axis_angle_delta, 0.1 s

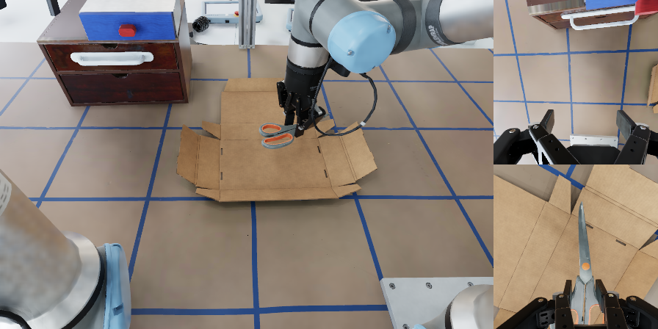R 436 -100 111, -1 0 -100, -86 -50 1, 35. L 479 401 344, -11 10 -99, -4 -99 -10, 87. Camera -78 32 577, 65 -3 -76, -2 -100 2

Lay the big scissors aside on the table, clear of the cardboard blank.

right position: 2.1 -10.5 0.5; rotation: 0.40 -0.92 -0.03 0.3; gripper: 0.0
left gripper: 8.8
